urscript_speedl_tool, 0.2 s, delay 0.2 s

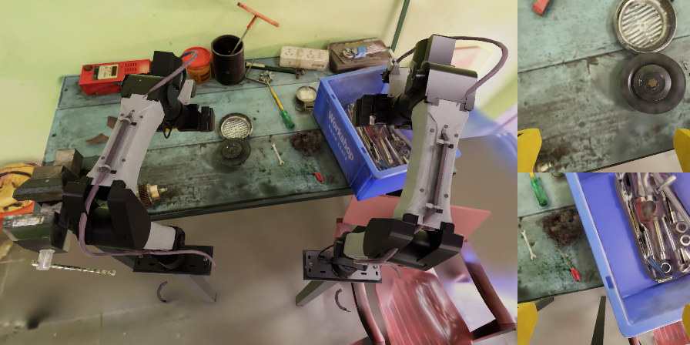R 292 540 446, 1 88 47, 100 1 -5, 94. L -172 636 500, 12 91 40, 99 -11 -6, 88. Camera 846, 1 87 49, 100 -1 0

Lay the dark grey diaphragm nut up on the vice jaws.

speedl(in_tool([0.000, 0.000, 0.000, 0.00, 0.00, 0.00]), a=5) # right
rq_move(0) # right
speedl(in_tool([-0.017, 0.065, 0.114, -0.08, -0.09, -0.06]), a=5) # left
rq_move(19) # left
